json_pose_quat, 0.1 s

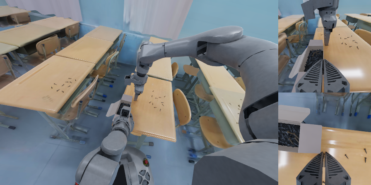R 516 -189 15, 0 0 -100, 95 -31 0, 5. L 380 -103 55, 73 -34 -60, -43 -90 0, 2. Base. Head -18 48. Camera 54 8 613, 63 -29 -72, -25 -95 16
{"right": {"position": [0.516, -0.189, 0.015], "rotation": [0.002, -0.810, -0.586, -0.001], "gripper": 0.005}, "left": {"position": [0.380, -0.103, 0.055], "rotation": [0.098, 0.872, -0.195, 0.438], "gripper": 0.002}, "base": [0.000, 0.000, 0.000], "head": [-0.310, 0.831]}

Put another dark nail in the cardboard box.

{"right": {"position": [0.517, -0.188, 0.015], "rotation": [0.000, -0.810, -0.587, -0.001], "gripper": 0.000}, "left": {"position": [0.380, -0.104, 0.056], "rotation": [0.099, 0.872, -0.196, 0.438], "gripper": 0.000}}
